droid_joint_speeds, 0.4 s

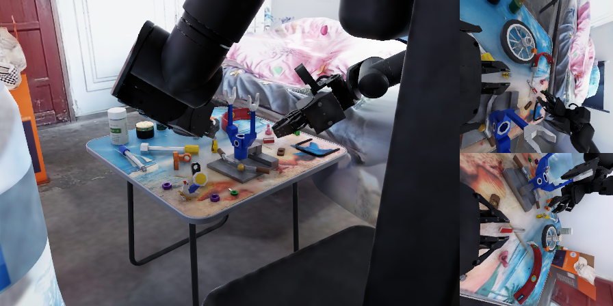R joints 5 -43 35 -85 -25 0 21, 395 -190 41, 55 63 -56, 75 -66 -1, 30. L joints -22 24 -43 -71 6 8 -52, 456 24 76, 12 -80 -58, -99 -16 1, 26. Camera -349 657 461, 69 -61 -40, -66 -75 0

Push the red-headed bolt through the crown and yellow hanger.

[0.03, 0.01, -0.01, 0.04, 0.00, -0.07, 0.00, 0.71, -0.09, -0.07, -0.04, 0.19, -0.03, -0.14, -0.07, 0.75]
